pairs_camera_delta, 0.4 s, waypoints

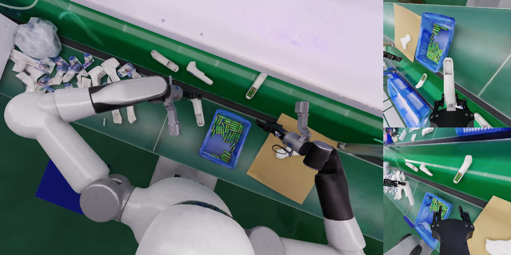R 315 -23 848, -38 -46 81, 91 -1 42, 56. L 11 -130 858, 50 -1 87, -87 5 50, 36. Camera 1005, 0 -3 -100

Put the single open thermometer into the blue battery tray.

R: position x=-117 y=-32 z=-15 rotation rx=+5.1 ry=-10.1 rz=-8.1 grip=-1 | L: position x=+59 y=-11 z=-21 rotation rx=+6.5 ry=+6.1 rz=+7.0 grip=-36
